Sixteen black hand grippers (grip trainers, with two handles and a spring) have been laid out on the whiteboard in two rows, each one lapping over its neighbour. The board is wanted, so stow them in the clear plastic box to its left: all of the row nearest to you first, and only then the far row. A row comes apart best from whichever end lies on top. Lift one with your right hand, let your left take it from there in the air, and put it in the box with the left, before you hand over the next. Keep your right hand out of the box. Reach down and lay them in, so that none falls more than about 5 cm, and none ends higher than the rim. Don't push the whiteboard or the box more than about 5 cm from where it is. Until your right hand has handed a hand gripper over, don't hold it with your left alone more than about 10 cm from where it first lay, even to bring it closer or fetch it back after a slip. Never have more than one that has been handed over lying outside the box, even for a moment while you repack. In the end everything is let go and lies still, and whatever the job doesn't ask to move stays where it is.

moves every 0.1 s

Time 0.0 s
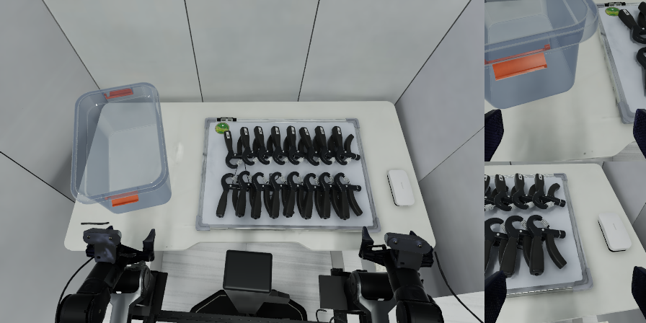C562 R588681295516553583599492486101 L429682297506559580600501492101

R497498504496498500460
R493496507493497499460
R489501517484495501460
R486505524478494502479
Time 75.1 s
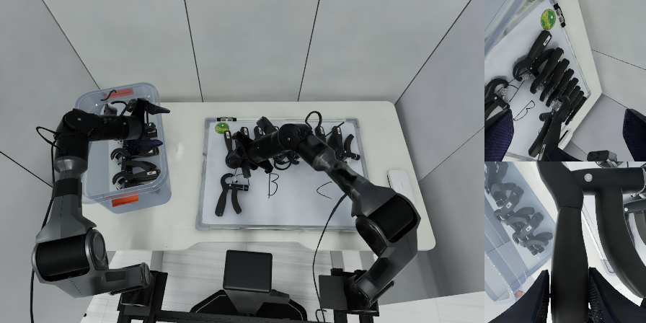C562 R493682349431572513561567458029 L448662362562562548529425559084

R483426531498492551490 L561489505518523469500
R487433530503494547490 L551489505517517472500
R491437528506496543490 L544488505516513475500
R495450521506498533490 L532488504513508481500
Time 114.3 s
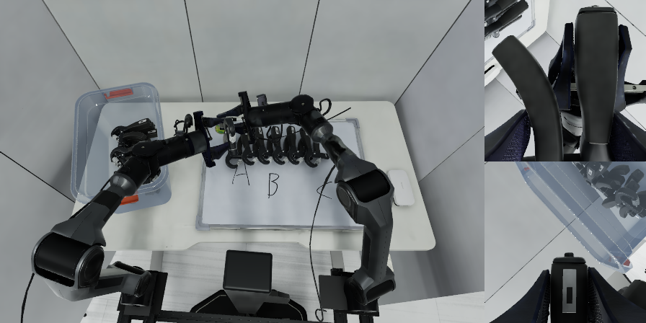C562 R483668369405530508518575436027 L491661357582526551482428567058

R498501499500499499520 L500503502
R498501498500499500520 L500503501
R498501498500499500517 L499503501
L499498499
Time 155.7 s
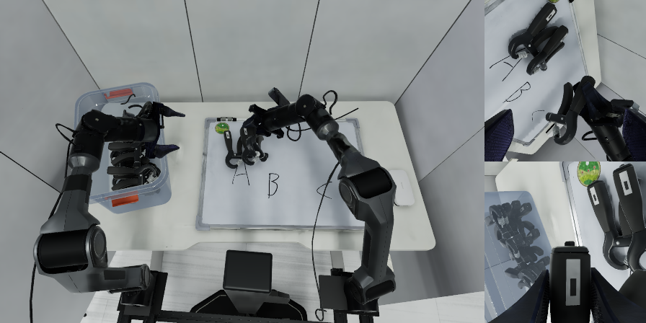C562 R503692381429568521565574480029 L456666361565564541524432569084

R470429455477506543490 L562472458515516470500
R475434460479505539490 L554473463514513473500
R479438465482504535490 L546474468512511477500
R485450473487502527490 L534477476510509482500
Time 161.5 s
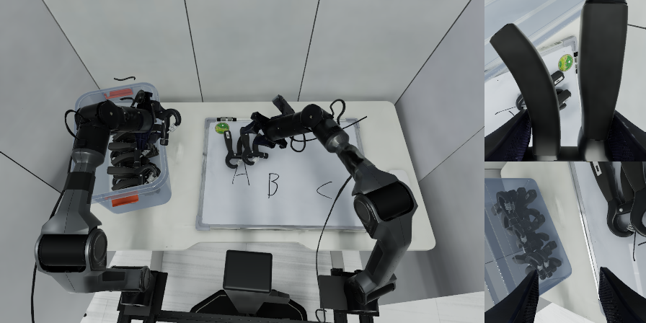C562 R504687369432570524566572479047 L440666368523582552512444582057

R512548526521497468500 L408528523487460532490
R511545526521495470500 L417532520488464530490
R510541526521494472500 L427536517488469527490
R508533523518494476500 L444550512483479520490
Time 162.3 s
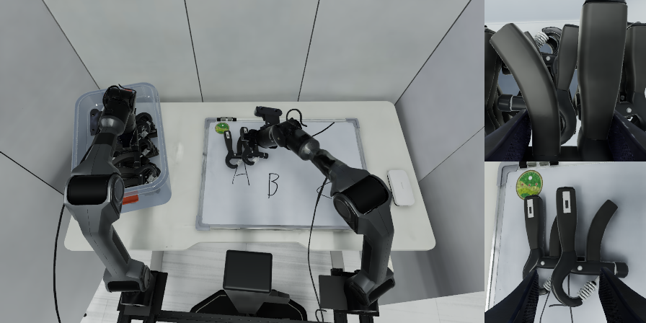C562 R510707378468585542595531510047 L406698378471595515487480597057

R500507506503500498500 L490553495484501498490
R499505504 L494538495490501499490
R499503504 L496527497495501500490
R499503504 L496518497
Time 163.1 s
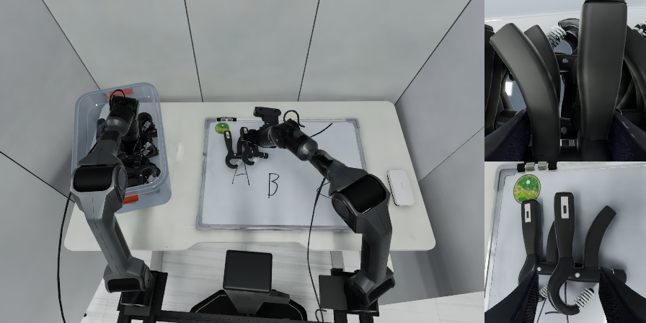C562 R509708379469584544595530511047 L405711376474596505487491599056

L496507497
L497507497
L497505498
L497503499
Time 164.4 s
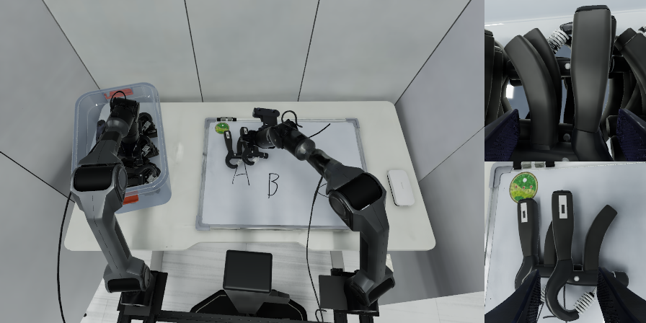C562 R508712381469585543595529510043 L404712376472596504488492599075

R483521536499500500500 L502497501
R481529540 L502494501
R482535538 L502492502
R486532529 L503483503502501500500
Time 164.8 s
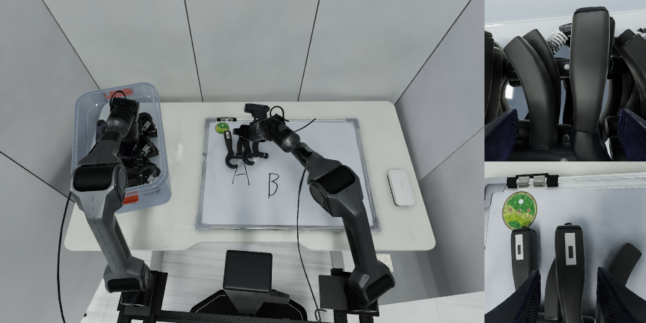C562 R502723394470585543595529510043 L404712376472596505488492599076

R489527521 L505476503503502500500
R493516512 L509463503506504500500
R495508508 L513452504509505501500
R497501504500499500460 L519442505513508501500
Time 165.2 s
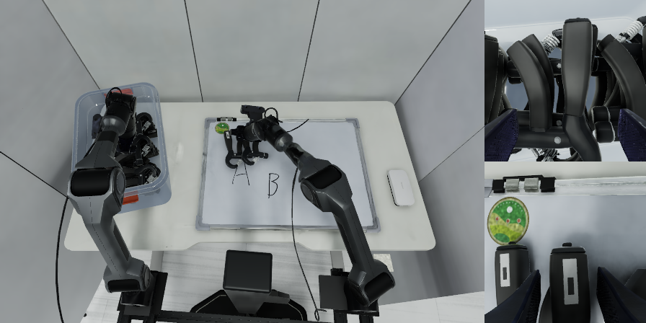C562 R500730398470585543595529510036 L405702377472595511490485598076

R499498502500499500460 L524437506515510502500
R500497500499499500472 L529438503516512499500
R500497500499499500473 L533440500516514496500
R501492500499499500473 L538449494514516490500
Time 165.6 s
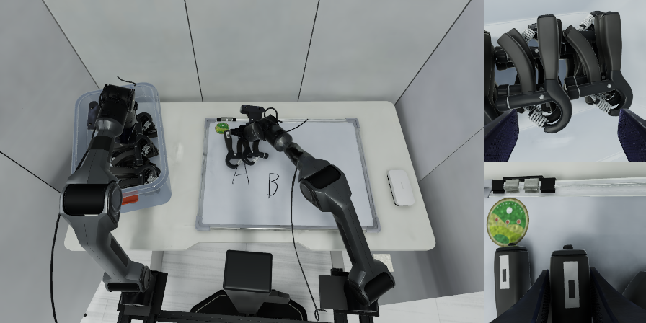C562 R500730399470585542595528511028 L412684377474592529500470595076

R501487499499499501473 L544458488512517484500
R502475498 L552468483510520477508
R503464497499500502490 L557474480510522473508
R501449492497503507490 L560476477511523470500
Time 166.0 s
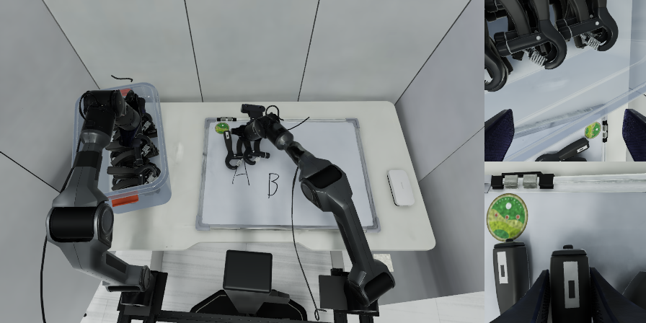C562 R501727397470587539595528510028 L426675370503592539510461591084

R498436489495505513490 L562476475512523468500
R492430482490508522490 L563474475514522467500
R487429475485510528490 L564472475515521466500
R482431467479511534490 L564470475517519466500
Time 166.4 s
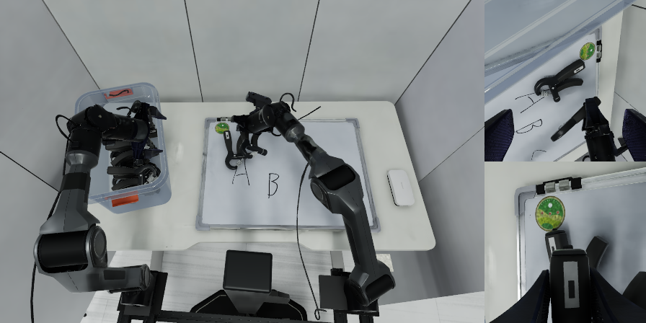C562 R498709392455583533587549497028 L444670361544579542513448585084

R479434462475511537490 L564468475519517465500
R478435459472509538490 L560467476520514466500
R477434459471508538490 L556466477520511467500
R477433459470507538490 L546468481518507471500
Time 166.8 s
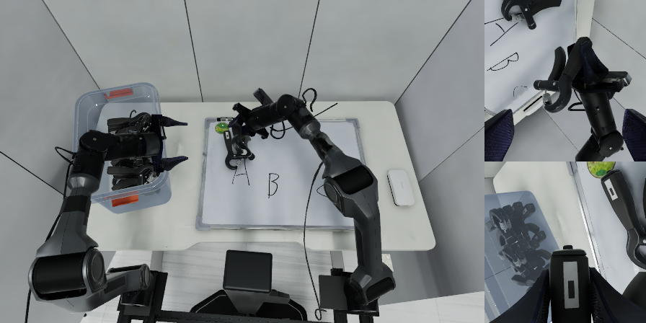C562 R491692380427566518560574469028 L462664351575551543502433574084

R478432459470506538490 L537471484516505476500
R481436463472504534490 L527476488512503482500
R484440468475502531490 L520479492510502487500
R489452475482501523490 L512484496507501492500
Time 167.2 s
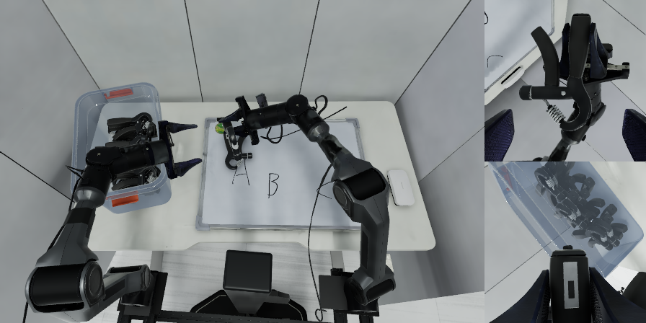C562 R485677372411544510532577445028 L470660347583533544492428569084

R493461481487500518490 L507486498506500495500
R497472487493499511490 L504488499504500497500
R499479491496499507490 L504489499504500498500
R500483493498499504490 L504490499504501498500
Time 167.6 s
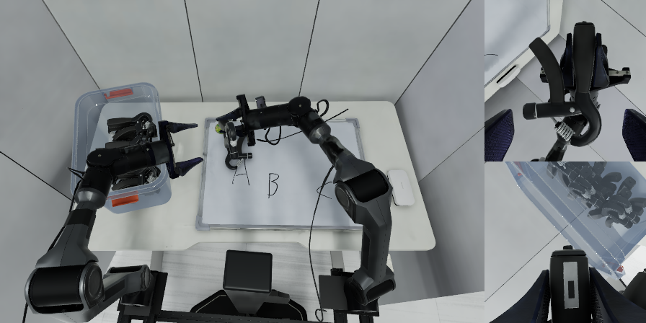C562 R483672369406533508521575437028 L470659348584530546490427567084

R501485493499499504490 L504490499504501498500
R501485493499499503490 L503491499503500498500
R501484493500498503490 L502493499
R500486495500499503490 L501496499
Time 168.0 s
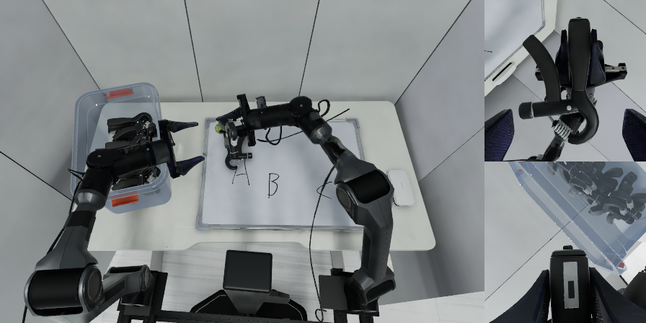C562 R483670368405532507520574436028 L471657347584528546489425565084

R500491497
R500494499
hold
hold
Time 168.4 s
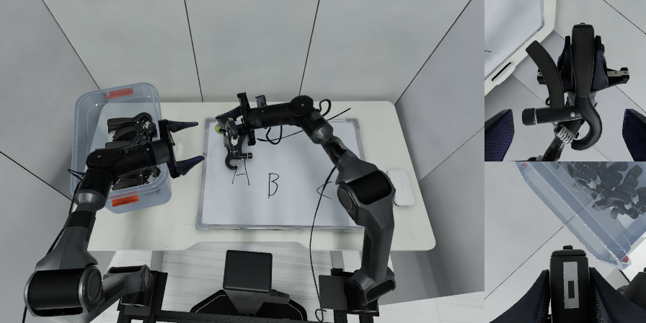C562 R483668368405530507519575436028 L471657347584528546489425565084

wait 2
L508501504500501499500
L515502508
L530505516500501498500
L540509524
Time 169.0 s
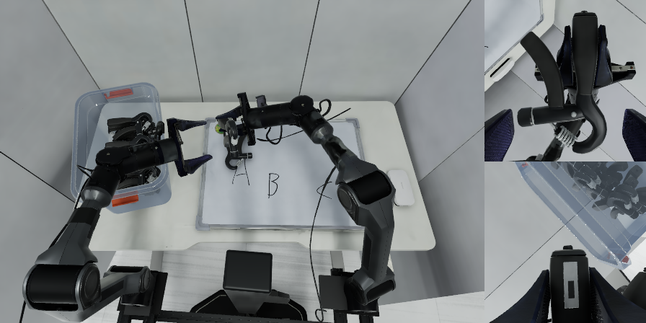C562 R483668368405530507519575436028 L478657349586526544489425565084

L544512526
L542514526
L530512519
L520509514
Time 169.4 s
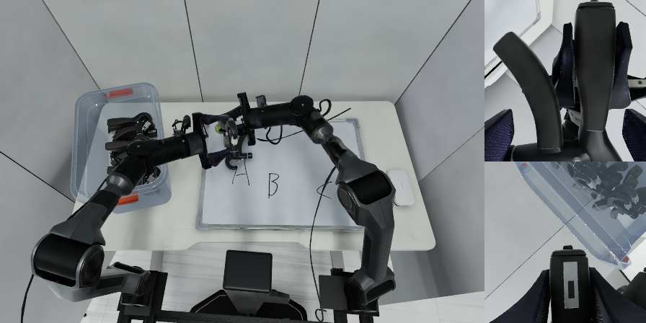C562 R483668368405530507519575436028 L491661355585526545488425565084

L509505509500499500460
L504504506500500500460
L502503504500500500460
L501503503500501500460
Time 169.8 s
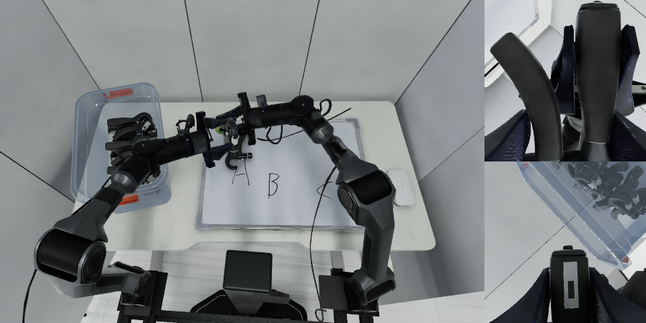C562 R483667368405530507519575437028 L492661356585525546487425565057

L501503503500501500460
L501503502500501500460
L501503502
L500503501
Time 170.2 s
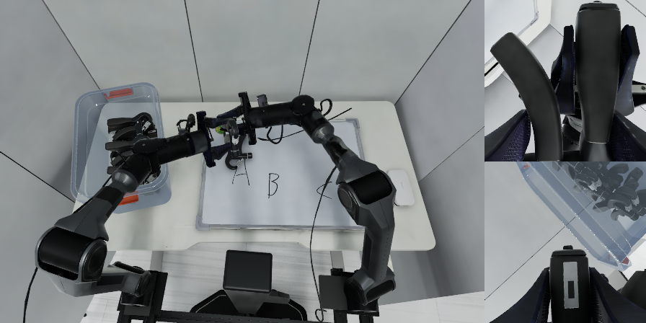C562 R483667368405530508519575437028 L493661357585525546487425565057

R500501500500499500520 L500502501
R499501499500499500520
R499500499500499500516
hold
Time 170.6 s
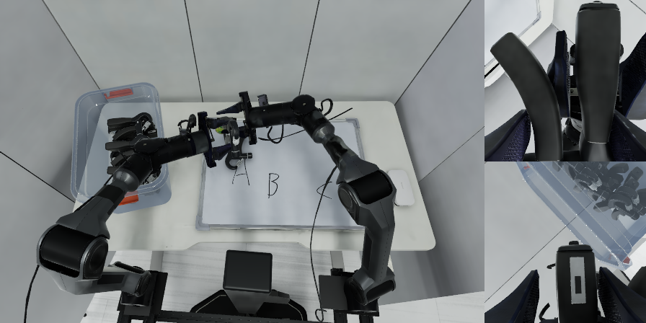C562 R484667368405530508518575436046 L493662357586525545488425566057

R498501499 L499498500
R498501499 L499498500
R499502499 L499498500
R499502500 L499498499
R499503500
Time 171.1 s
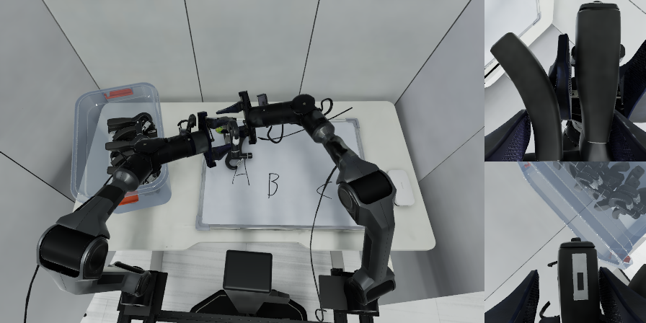C562 R483667368405530507519575436046 L493662357586526545488425565057

R503502500 L494497498500499501490
R507501500 L489496496
R513502500501500497500 L473495493498498505490
R518504500502501494500 L460493491497498509490
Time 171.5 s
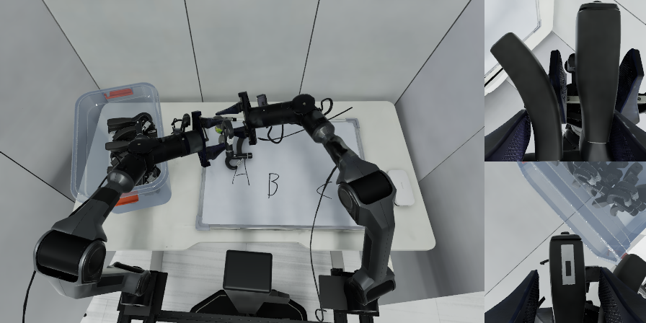C562 R484667367405530505520575437046 L487662357583529547490425565057

R521511500505501486500 L443498490492495518490
R522518501508502480500 L432502491489492526490
R517528502512503472500 L421509494484485533490
R513534505516504467500 L414514496481480537490
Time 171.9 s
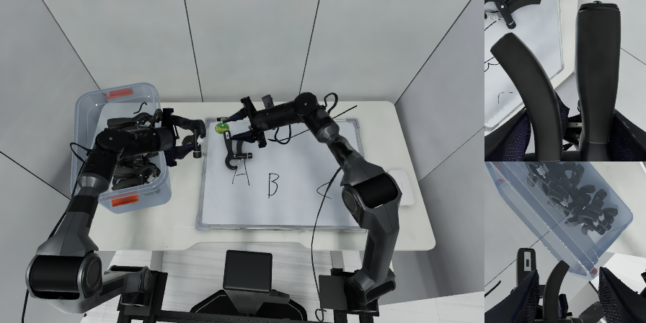C562 R489674365414551507539572443046 L464662356565557550504431573057

R508537508519504464500 L412518498479473537490
R506538512523505464500 L411520499479470537490
R507537514526504465500 L414521500481467537490
R507537516527503466500 L416524501481465537490
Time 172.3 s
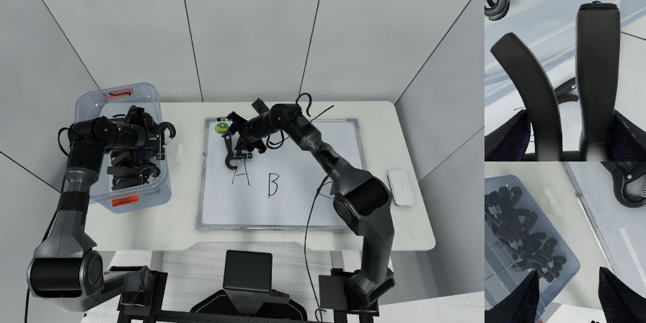C562 R490685365438576518564562456046 L440667356525584549505448585057

R507537516529501467500 L425530501482468534490
R507540516529499467500 L432532500483471532490
R505543515530495468500 L447544498480480525490
R504543515530492469500 L458554496477486518490
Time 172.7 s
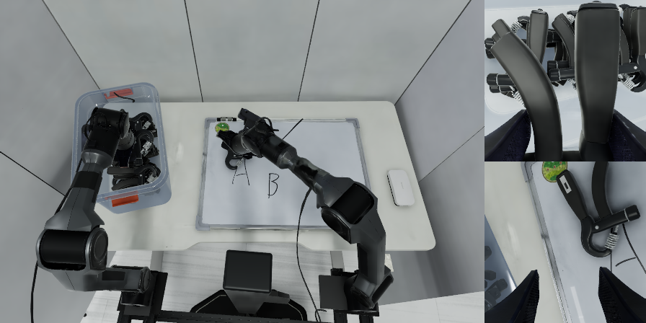C562 R492699367472586543589540477046 L416680357476593528491469595057

R502540514530487472500 L473566492475493508490
R499537513529484473500 L482574487473497501490
R497532510524482478500 L488567487477498497490
R494528507520482481500 L493558489482499496490
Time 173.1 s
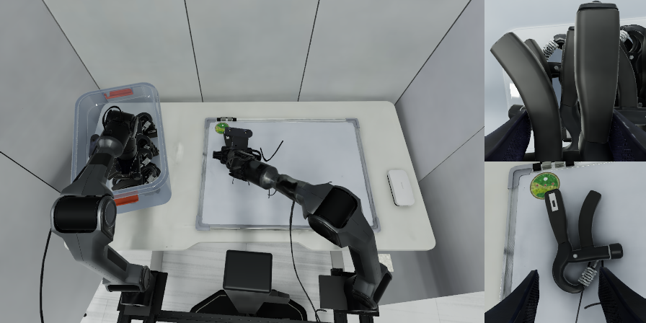C562 R492710369488578561599516498046 L410699354472596503487493599057

R494521505514485488500 L498541493490500497490
R495516503510488492500 L500530497495501498490
R497510502505492496500 L500520499
R498506501503495498500 L500515500
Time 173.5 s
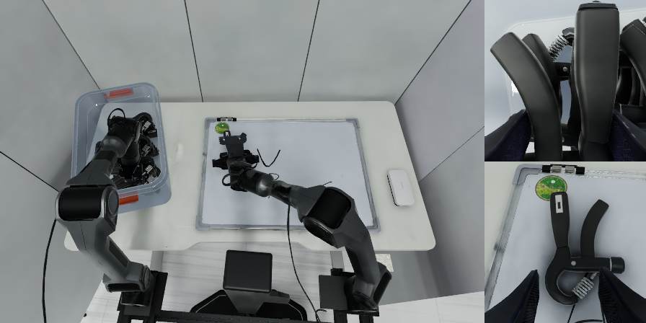C562 R491714370489571569599504512046 L409710353475597495487502599057

R498505501501497499500 L500510499
R498505500 L501508498
R499505500 L501508497
R499505500 L501508497
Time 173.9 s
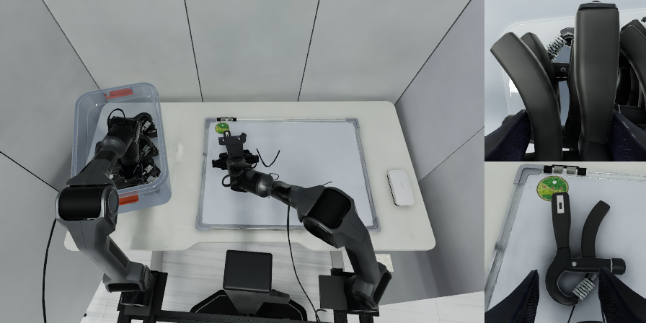C562 R491714370488571569599503514046 L409710353475597496487501599057

R499504501 L501508497
R500503501 L501508497
R501502501 L501507497
L501506497
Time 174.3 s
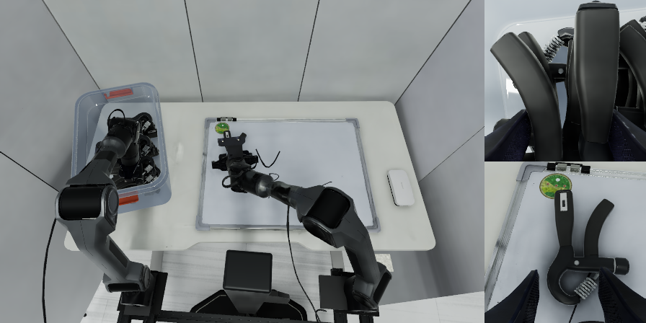C562 R491715370487571569599503516046 L409711354475597497488500599057

L501504497
L501504497
L501504497
L501503497
R497503508 L501501499499500500521
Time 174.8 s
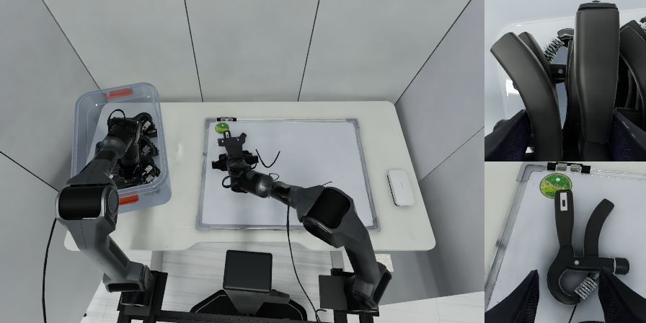C562 R491716370487571569599502516046 L409711354475597497488500599059

R495506516500500499500 L500498501500500500521
R489513536500500498500 L500497501500500500516
R485518552 L499492503
R486524559500501498500 L499487504
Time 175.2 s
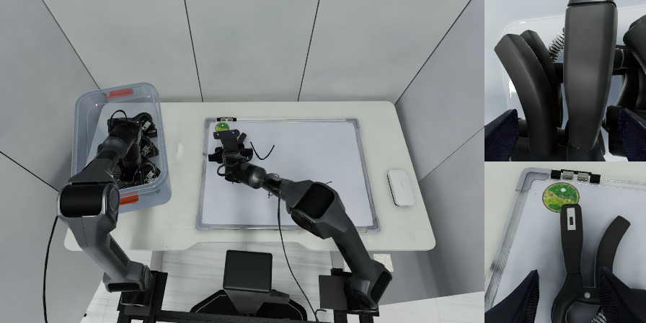C562 R487720379487571569599501516046 L409713353475597494488503599076

R488529560500501498500 L499484504
R492527549 L499476505504500501500
R496525537 L500468507506501501500
R499516523 L502455510510503501500
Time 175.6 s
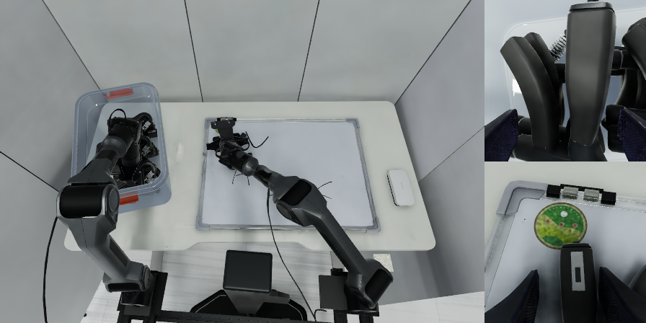C562 R484732398489571569599500516046 L409710353475597494488503599076

R499509514 L503444511513505501500
R500502508500500500460 L506434512517508502500
R502500504500500500460 L508429512519509502500
R501498502500501500469 L513430510520511498500
